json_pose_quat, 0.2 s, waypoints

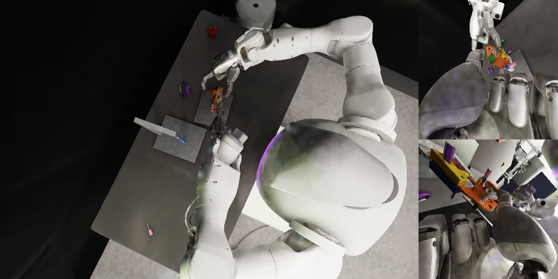R 449 -169 173, -12 75 -65, -99 -6 11, 83, tips -66 -38 201, -65 -135 202, -29 -70 100, -9 -76 95, 8 -85 85. L 385 -76 230, 15 -94 -32, -6 31 -95, 59, tips -53 63 197, -51 132 197, -23 78 97, -4 79 90, 17 85 83. Camera 347 107 1089, 4 -9 -100, -90 -44 0
{"right": {"position": [0.449, -0.169, 0.173], "rotation": [0.248, -0.648, 0.638, 0.334], "gripper": 0.083, "thumb": [-0.066, -0.038, 0.201], "index": [-0.065, -0.135, 0.202], "middle": [-0.029, -0.070, 0.100], "ring": [-0.009, -0.076, 0.095], "little": [0.008, -0.085, 0.085]}, "left": {"position": [0.385, -0.076, 0.230], "rotation": [0.043, -0.069, 0.809, -0.582], "gripper": 0.059, "thumb": [-0.053, 0.063, 0.197], "index": [-0.051, 0.132, 0.197], "middle": [-0.023, 0.078, 0.097], "ring": [-0.004, 0.079, 0.090], "little": [0.017, 0.085, 0.083]}}

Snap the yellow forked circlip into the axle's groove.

{"right": {"position": [0.451, -0.179, 0.182], "rotation": [0.248, -0.647, 0.639, 0.334], "gripper": 0.085}, "left": {"rotation": [0.042, -0.069, 0.809, -0.582], "gripper": 0.060, "thumb": [-0.053, 0.064, 0.197], "index": [-0.051, 0.131, 0.197]}}
